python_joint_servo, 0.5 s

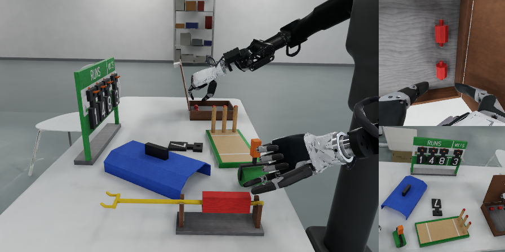R joints 40 -37 28 69 -118 8 -23, 510 -327 58, 22 -12 -97, 97 15 21, 33, tips 0 101 197, -1 165 206, -11 117 143, -31 122 144, -48 130 145. L joints -34 70 -1 -97 -148 5 25, 355 354 83, 79 32 -52, 9 -90 -42, 68, tips 25 86 198, 27 178 208, 31 119 145, 49 121 142, 66 128 140. Camera 427 808 370, 10 -93 -36, -99 -11 1
right.servo_j([0.703, -0.640, 0.480, 1.211, -2.053, 0.143, -0.400])
right.gripper.move(0.033)
right.move_thumb(0.000, 0.101, 0.197)
right.move_index(-0.001, 0.165, 0.206)
right.move_middle(-0.011, 0.117, 0.143)
right.move_ring(-0.031, 0.122, 0.144)
right.move_little(-0.048, 0.130, 0.145)
left.servo_j([-0.588, 1.215, -0.024, -1.701, -2.581, 0.084, 0.441])
left.gripper.move(0.068)
left.move_thumb(0.025, 0.086, 0.198)
left.move_index(0.027, 0.178, 0.208)
left.move_middle(0.031, 0.119, 0.145)
left.move_ring(0.049, 0.121, 0.142)
left.move_little(0.066, 0.128, 0.140)

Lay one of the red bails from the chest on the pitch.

right.servo_j([0.691, -0.587, 0.465, 1.145, -2.070, 0.112, -0.413])
right.move_thumb(0.000, 0.102, 0.197)
right.move_index(-0.001, 0.165, 0.205)
left.gripper.move(0.072)
left.move_thumb(0.026, 0.086, 0.198)
